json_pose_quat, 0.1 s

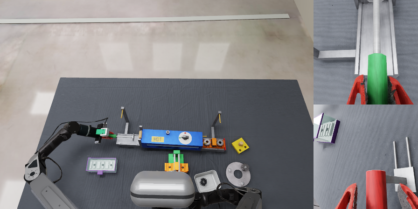R 230 7 62, 47 70 -53, 23 -68 -70, 40. L 482 291 121, 6 -71 -70, -98 8 -16, 18. Camera 62 -3 1261, 48 2 -88, -1 -100 -2
{"right": {"position": [0.230, 0.007, 0.062], "rotation": [0.400, -0.876, -0.005, -0.270], "gripper": 0.040}, "left": {"position": [0.482, 0.291, 0.121], "rotation": [0.231, 0.603, -0.697, 0.312], "gripper": 0.018}}

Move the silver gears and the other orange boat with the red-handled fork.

{"right": {"position": [0.231, 0.009, 0.062], "rotation": [0.402, -0.876, -0.002, -0.265], "gripper": 0.035}, "left": {"gripper": 0.000}}
